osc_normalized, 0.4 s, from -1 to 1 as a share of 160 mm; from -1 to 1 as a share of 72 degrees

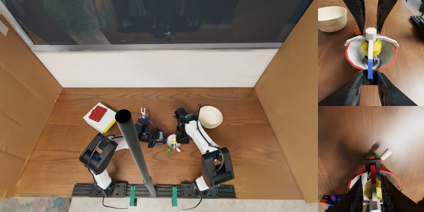R 260 -153 124, 1 10 -100, -100 5 0, 27. L 261 -59 103, -2 -91 -42, -100 2 0, 20. Camera -91 -44 1017, 55 2 -83, 1 -100 -1

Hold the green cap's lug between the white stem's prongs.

[-0.008, -0.050, 0.196, 0.007, -0.010, -0.003, 0.42, 0.000, 0.000, 0.000, 0.000, 0.000, 0.000, 1.00]
